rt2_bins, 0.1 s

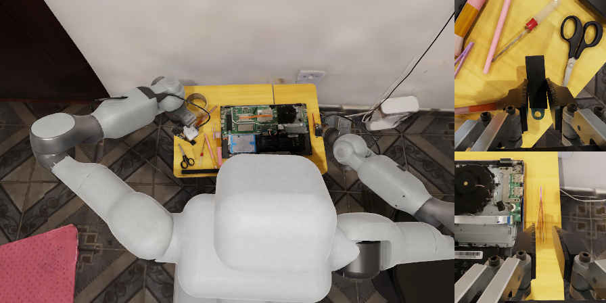R 469 -280 75, 57 6 -82, 9 -100 0, 19. L 396 219 66, -10 -10 -99, -70 71 0, 17. Camera -36 53 1285, 30 1 -95, 5 -100 0

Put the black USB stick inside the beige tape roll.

0 128 128 128 128 128 128 205 137 127 132 128 128 138 255
